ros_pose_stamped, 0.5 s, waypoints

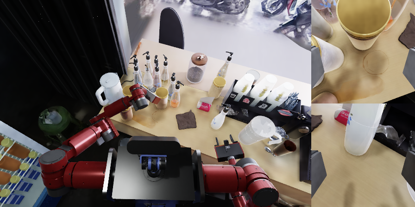R 291 -434 97, 93 1 -37, 13 -95 29, 78. L 522 23 221, 38 -32 -87, -63 -77 0, 78. Camera -128 -8 1232, 51 1 -86, 3 -100 0
right_pose: {position: {x: 0.2906, y: -0.4343, z: 0.0965}, orientation: {x: 0.816, y: 0.137, z: 0.556, w: 0.085}}
right_gripper: {position: 0.0778}
left_pose: {position: {x: 0.5217, y: 0.0235, z: 0.2210}, orientation: {x: 0.910, y: -0.325, z: 0.243, w: 0.089}}
left_gripper: {position: 0.0775}

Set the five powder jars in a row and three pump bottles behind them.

left_pose: {position: {x: 0.5553, y: -0.0043, z: 0.1726}, orientation: {x: 0.907, y: -0.332, z: 0.243, w: 0.092}}
